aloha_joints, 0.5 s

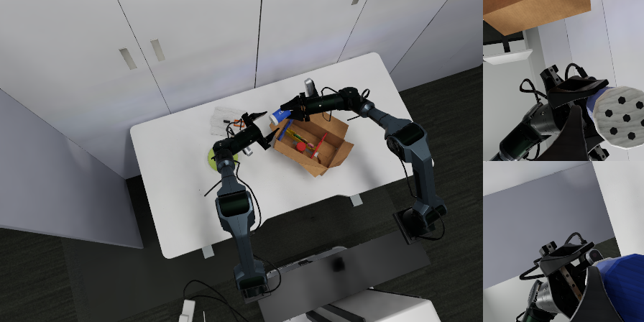R joints 12 135 -99 91 60 -16, 493 3 289, 22 94 -26, -30 -19 -93, 41. L joints -7 123 -80 -93 58 -41, 471 68 286, 33 -89 -30, 94 29 17, 65. Camera 48 321 1455, 26 -9 -96, -32 -95 0
[-0.118, 2.150, -1.390, -1.619, 1.018, -0.720, 0.65, 0.206, 2.353, -1.728, 1.585, 1.054, -0.273, 0.41]

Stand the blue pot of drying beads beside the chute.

[-0.153, 2.179, -1.432, -1.630, 1.000, -0.724, 0.66, 0.206, 2.353, -1.728, 1.585, 1.054, -0.273, 0.00]
